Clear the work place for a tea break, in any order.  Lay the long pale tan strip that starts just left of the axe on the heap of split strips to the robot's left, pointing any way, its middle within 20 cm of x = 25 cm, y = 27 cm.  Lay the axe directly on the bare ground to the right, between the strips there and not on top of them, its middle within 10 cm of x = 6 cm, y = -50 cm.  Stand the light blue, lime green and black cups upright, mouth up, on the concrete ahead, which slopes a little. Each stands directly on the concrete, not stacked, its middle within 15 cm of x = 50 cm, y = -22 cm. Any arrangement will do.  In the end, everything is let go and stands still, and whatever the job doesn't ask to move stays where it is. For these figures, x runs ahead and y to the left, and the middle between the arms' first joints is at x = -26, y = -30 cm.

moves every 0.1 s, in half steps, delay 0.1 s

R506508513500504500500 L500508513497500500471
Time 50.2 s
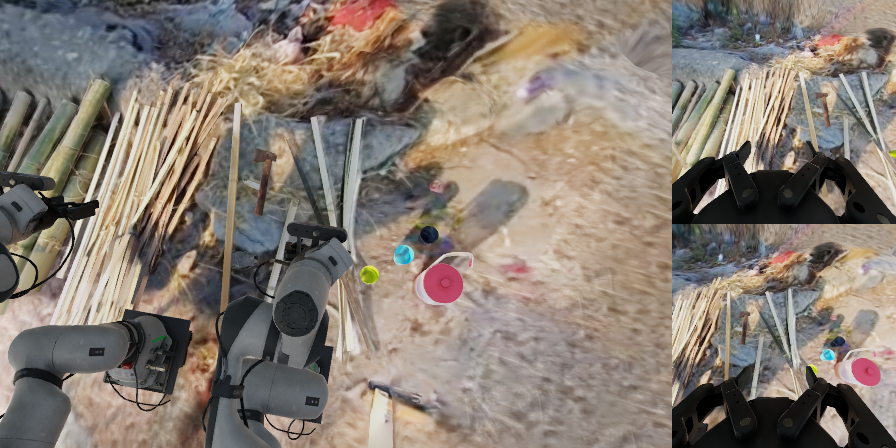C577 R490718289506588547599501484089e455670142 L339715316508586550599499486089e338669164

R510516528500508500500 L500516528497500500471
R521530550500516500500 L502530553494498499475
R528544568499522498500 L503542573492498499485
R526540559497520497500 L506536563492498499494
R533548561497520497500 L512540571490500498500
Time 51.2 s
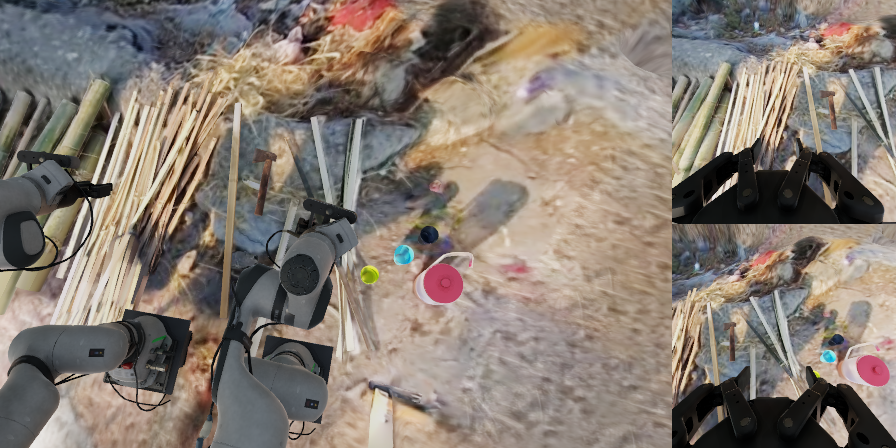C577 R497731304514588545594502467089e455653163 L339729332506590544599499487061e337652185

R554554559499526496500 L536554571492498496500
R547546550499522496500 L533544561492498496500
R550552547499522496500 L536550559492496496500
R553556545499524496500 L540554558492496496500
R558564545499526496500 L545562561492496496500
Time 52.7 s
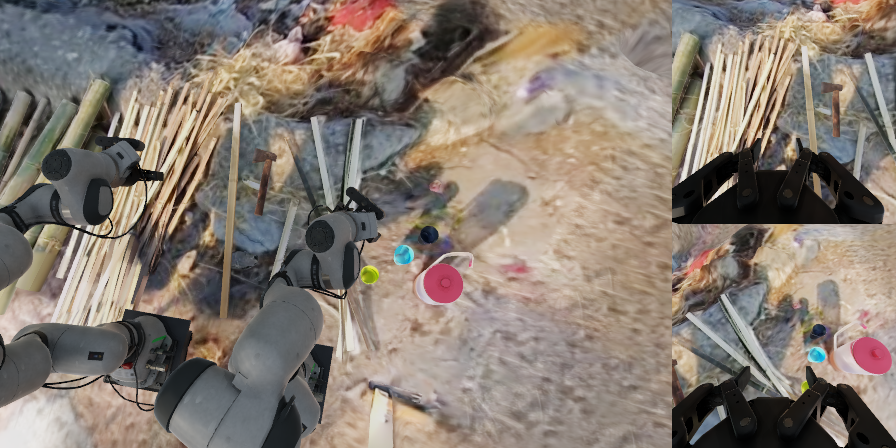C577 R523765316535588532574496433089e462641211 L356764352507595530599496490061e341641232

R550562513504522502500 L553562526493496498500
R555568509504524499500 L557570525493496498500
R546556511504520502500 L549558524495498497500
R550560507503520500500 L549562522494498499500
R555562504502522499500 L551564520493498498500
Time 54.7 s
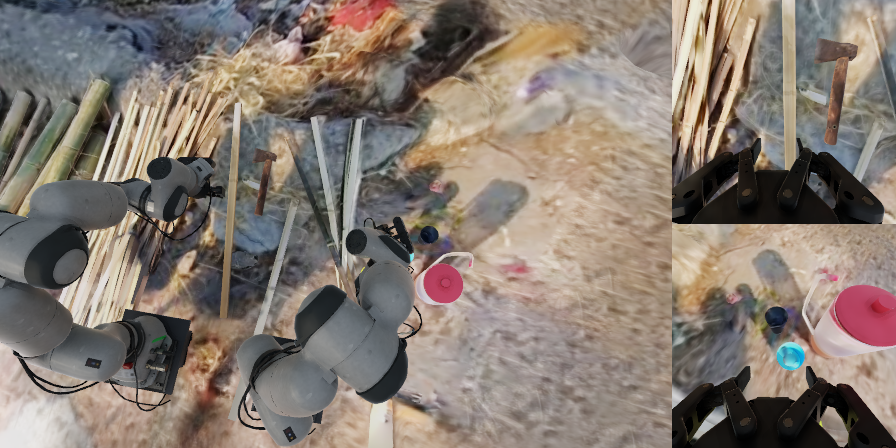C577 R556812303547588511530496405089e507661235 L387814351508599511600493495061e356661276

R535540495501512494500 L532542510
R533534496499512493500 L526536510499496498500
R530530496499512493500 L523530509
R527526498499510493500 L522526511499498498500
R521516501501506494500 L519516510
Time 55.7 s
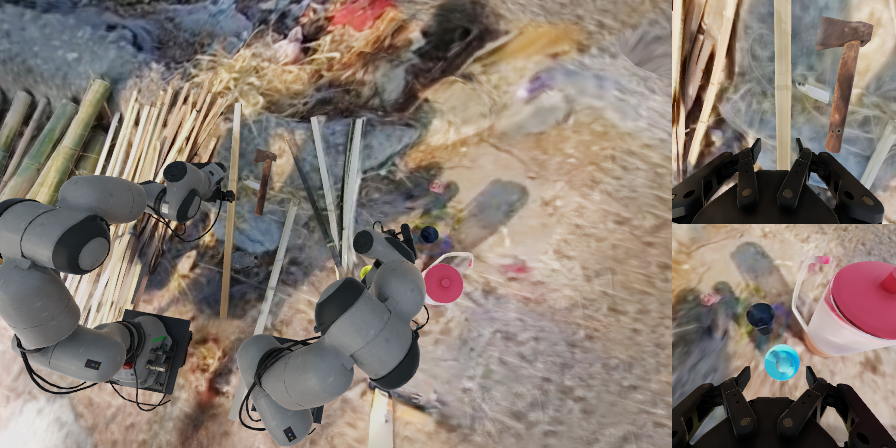C577 R562823300548588505520495402089e514669239 L392825350508599507600493497061e360669283

R515510503501504494500 L516510507
R513504503501502494500 L515504508
R513500503499500493500 L514500507
R511498501499500493500 L514496507
R510496502499500493500 L514496507
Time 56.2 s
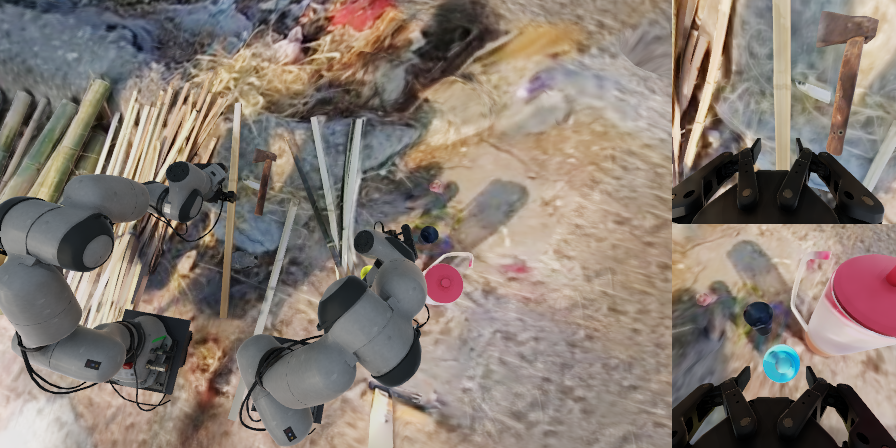C577 R562825300548588505518495402089e515670240 L392828351508599507600493497061e360670285

R510496502499502493500 L514496507
R510496502499502493500 L512496505
R511496501501502494500 L512496505
R511496501501500494500 L512496505
R511496501501500494500 L512496505
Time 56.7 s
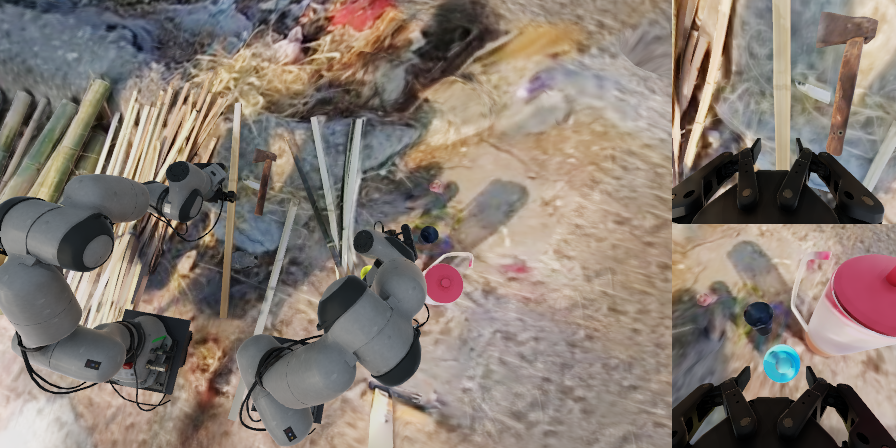C577 R562825300548588505518495402089e515670240 L392827351508599507600493497061e361670285

R510496502501500494500 L512496505
R510496502501500494500 L511496504
R510496502 L508498504
R510496502 L504500502
R510496502
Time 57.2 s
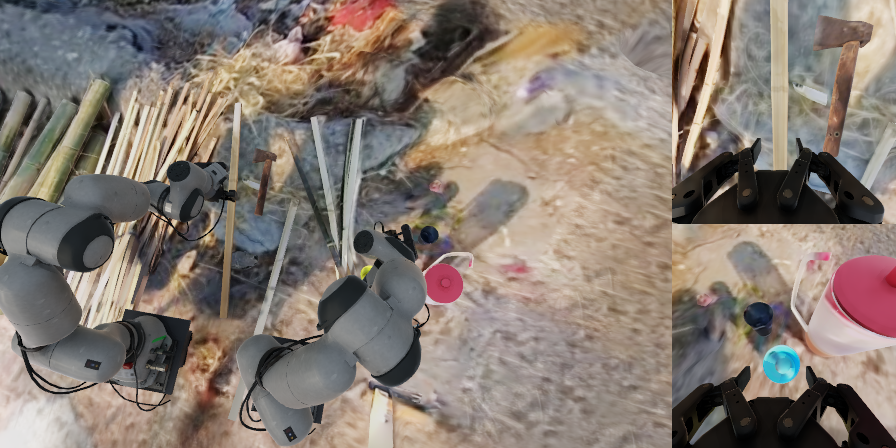C577 R562825300548587505518495402089e515670240 L394827352508599507600492497061e361670285

R508496501
R507496502
R504498502
R504498502
R504498499
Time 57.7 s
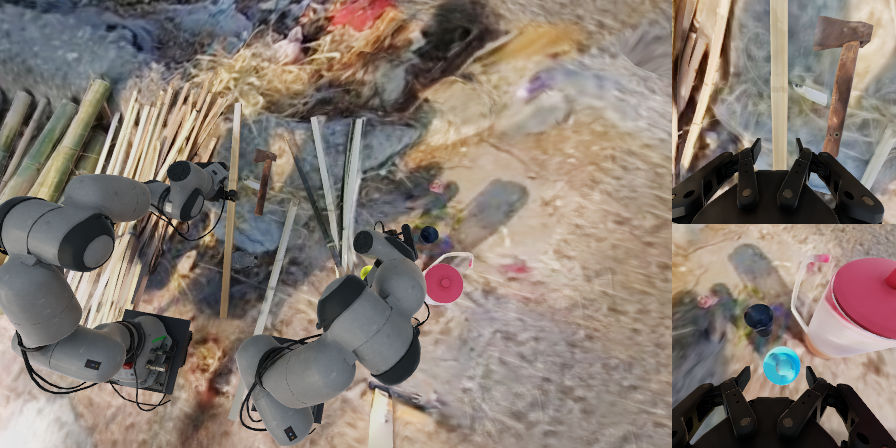C577 R563825300549587505518496402089e515670240 L394827352508599507600492497061e361671285

R504498499
R504498499
R507512499 L505514496
R512526498 L506530495
R514542498 L509546495
R516552500 L510556500
R513544503 L507546505
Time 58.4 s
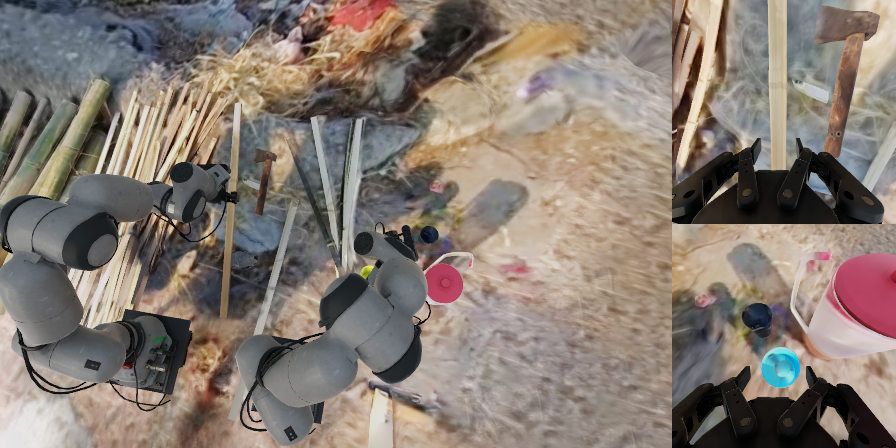C577 R564828300550587505518496402089e516673241 L395831350508600506600492497061e362673286

R514540504 L505542509
R514534504 L502536512
R514530504 L500530513
R510524502 L500524513
R508520501 L497522513
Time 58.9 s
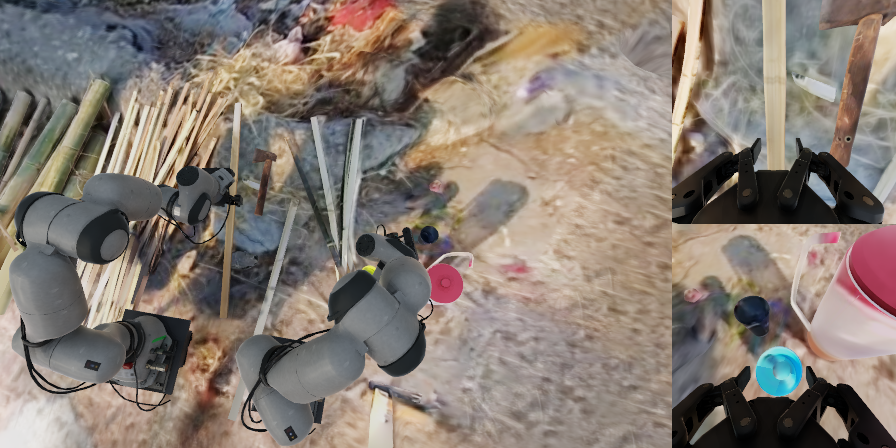C577 R566835299549587505518495402089e520678243 L396838350508600505600492497061e364678290

R510518500 L496520511
R509518498 L495520509
R510518497 L493522511
R509516498 L493518511
R507510499 L493512511
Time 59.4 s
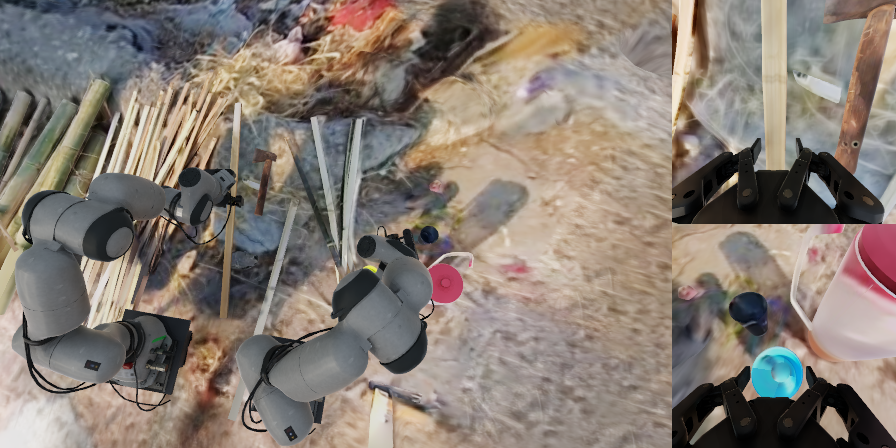C577 R567838299549587505518495402089e521681244 L396841350508600505600492498061e364681291

R506506501 L495508509
R503502500 L495502509
L495500509
L495500507
L495500507
L495500507
L495500507
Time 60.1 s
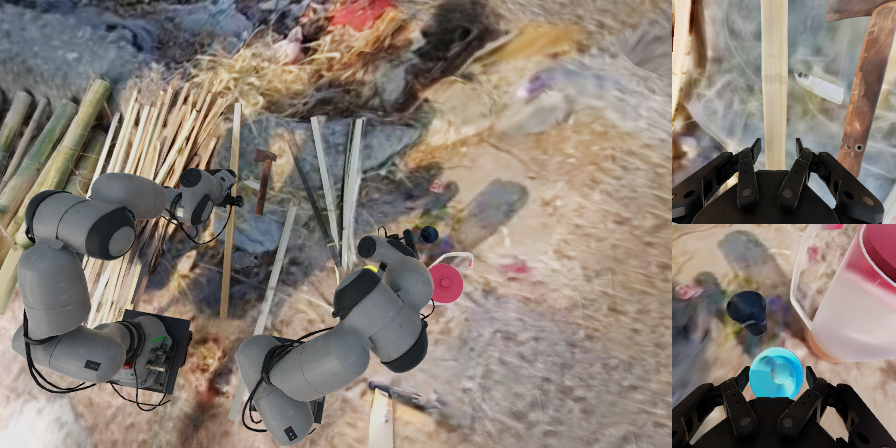C577 R567839299550587505518495402089e522682244 L396843351508600505600492498061e364682292

L495500507
L495500507
L494502505
L496502501
hold
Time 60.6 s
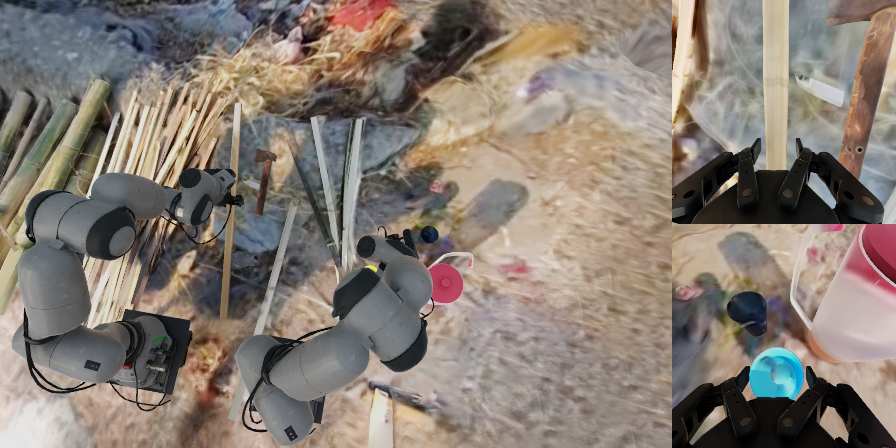C577 R567839299550586505518495402089e522682244 L396843351508599507600492498061e364682292

hold
hold
hold
R500500500500500500460 L499498498500502500460
R500500500500500500460 L499498498500502500460
R500500500500500500460 L497498497500502500460
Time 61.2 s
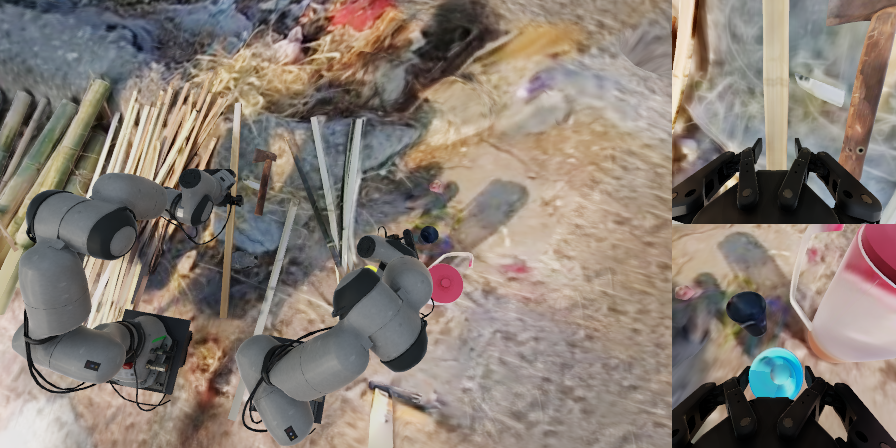C577 R568839299550586505518495402081e522682244 L395843352508599507600492498053e365683292

R500500500500500500460 L497498497500502500460
R500500500500500500460 L497498497500502500462
R500500500500500500460 L500498497500502500468
R500500500500500500460 L500498497500502500468
L500498497500502500468
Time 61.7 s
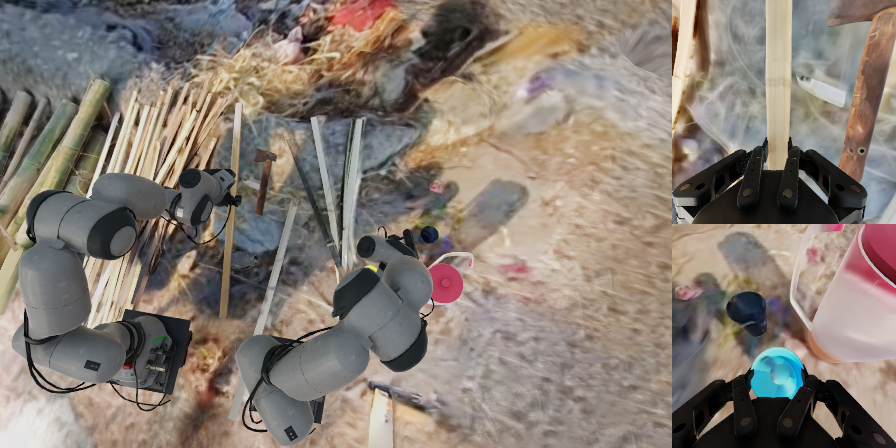C577 R568839299550586505518495402072e522682244 L395843352508599507600492498033e365683292

hold
hold
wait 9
R500484500 L499482498
R500468500 L499466498
R497438503500498500490 L499434498
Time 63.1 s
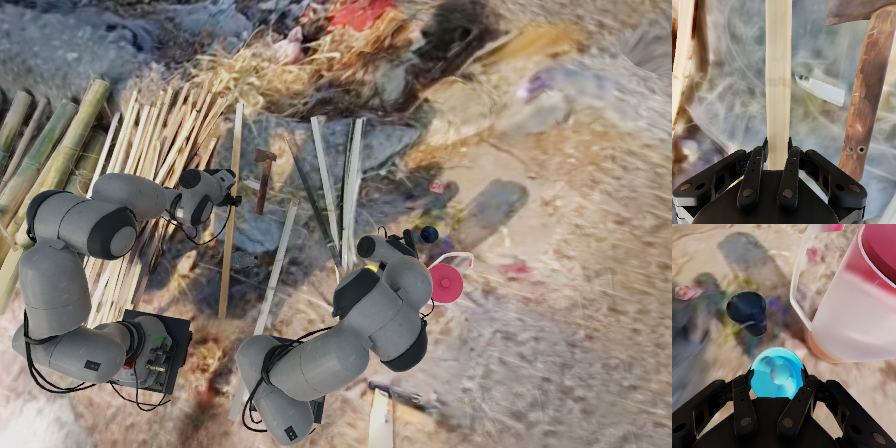C577 R568839299550586505518495402072e521681244 L395843352508599507600492497033e364682292

R491410505500494500490 L497404500
R467398514498486501490 L470400504
R444396520500480503490 L443408506
R427402524498478504490 L417424509
R414416528498476504490 L400446511494498502490
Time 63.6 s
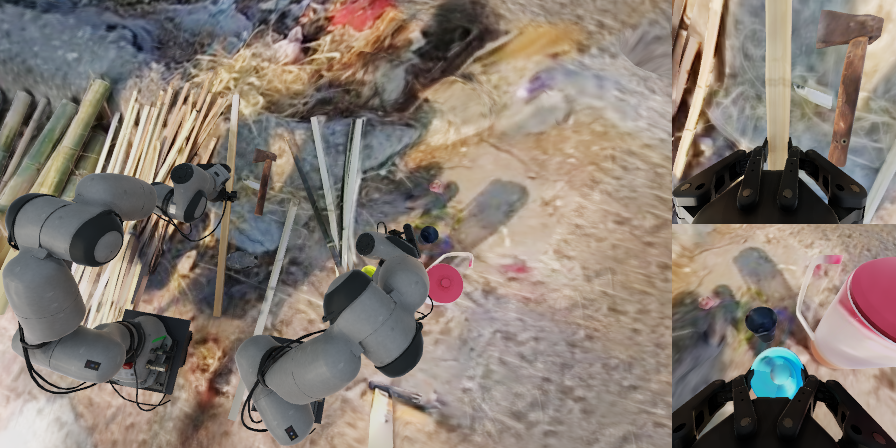C577 R566828303552585509523496403072e517674243 L392831354508599509600492496033e361674288

R409428531497476503490 L398462512494498502490
R408436533497474503490 L402470514
R425450523497480503490 L428476510
R425454523497480503490 L429478512
R425456526497480503490 L428480513
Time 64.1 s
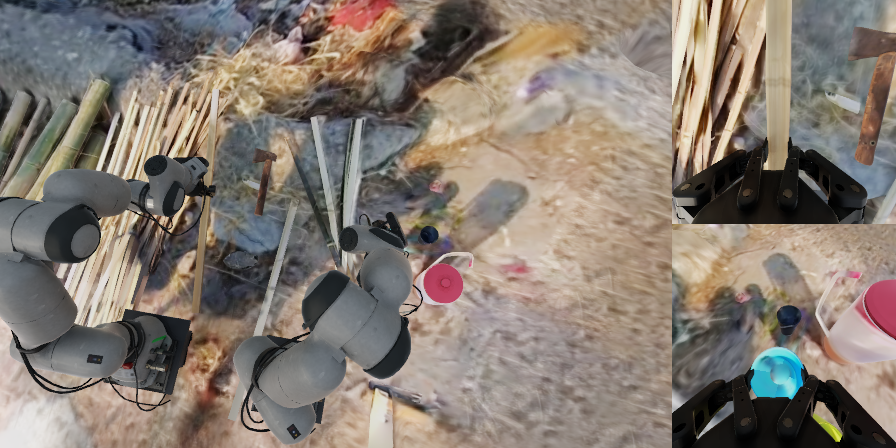C577 R553818312551585517536497407072e508666243 L374827357506599508600494497033e352670287

R416454533497478503490 L419480515496500501490
R428458526497480503490 L431480513
R426460527497480503490 L428480516
R425460529497478503490 L423482520
R417460535497476503490 L415482523496500501490
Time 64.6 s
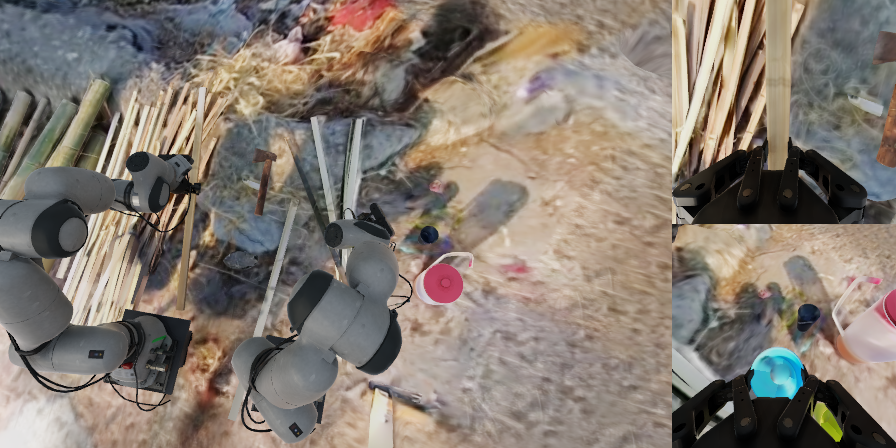C577 R541814319549584523547497412072e503663244 L360827359505600508600495497033e345670287

R429464528497480503490 L430484522
R428466529497480503490 L426486527
R425466531497480503490 L423488530
R417466535497478503490 L413490533496500501490
R429468528497480503490 L428494529
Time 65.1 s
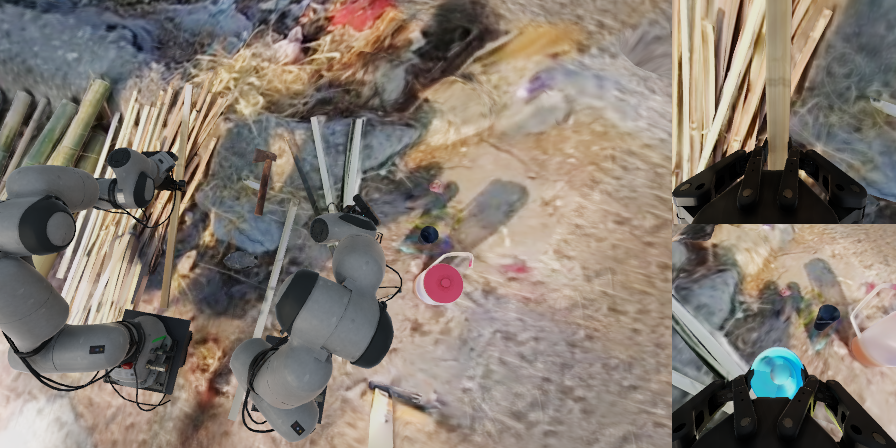C577 R529811326546584528556497417072e499662245 L347826361505600507600495497033e339669287

R428468529498480501490 L423498530
R426468530498478501490 L420504532
R420468535498476501490 L410508536
R433470529498480501490 L423510533496500501490
R432470533497480500490 L420512532
